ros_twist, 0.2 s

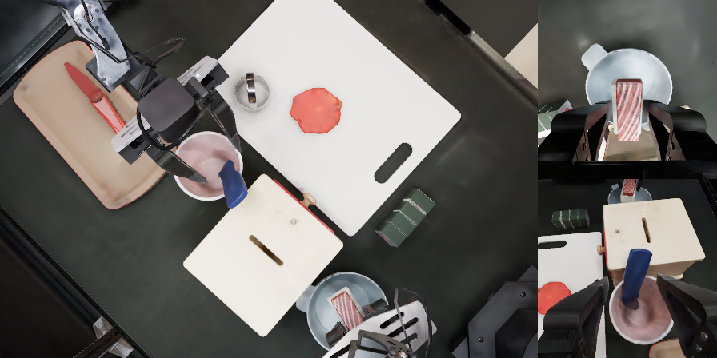R 125 -56 172, 5 81 -58, 100 -5 1, 52. L 154 225 91, -1 0 -100, 97 -25 -1, 34. Camera 131 37 741, -6 -6 -100, -69 72 0

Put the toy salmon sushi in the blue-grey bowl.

right_twist: {linear: {x: 0.006, y: 0.013, z: -0.019}, angular: {x: 0.04, y: 0.11, z: -0.11}}
right_gripper: {position: 0.053}
left_twist: {linear: {x: 0.003, y: 0.008, z: -0.049}, angular: {x: 0.00, y: 0.00, z: 0.00}}
left_gripper: {position: 0.000}
